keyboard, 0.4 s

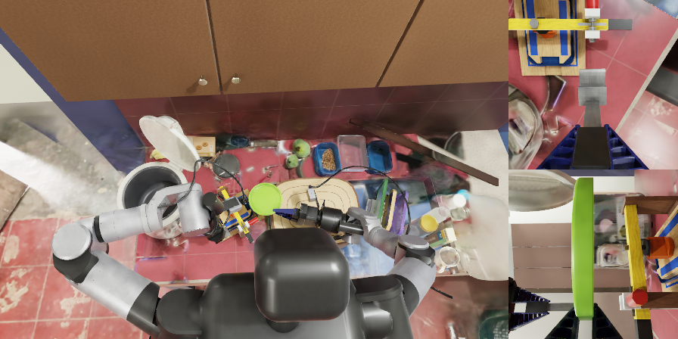R 68 1132 343, -97 0 25, 0 100 -1, 13. L -130 1036 253, 14 99 8, 51 0 -86, 22. Camera 1307, -1 91 41, 100 1 0

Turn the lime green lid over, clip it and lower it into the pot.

R> a17 r8 w12 i22 q5 l4 x13 L> x22
